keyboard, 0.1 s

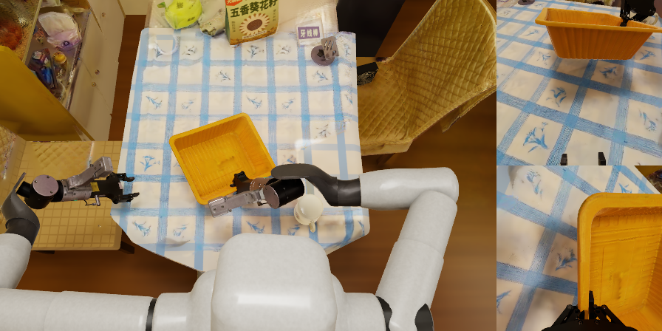R -30 1054 318, -49 82 29, -30 -47 83, 4. L -341 1083 325, 66 70 26, 36 1 -93, 45. Camera 1174, 1 94 34, 100 -1 0

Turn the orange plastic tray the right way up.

R> d4 f6 s1 i1 q3 l4 x3 L> x1
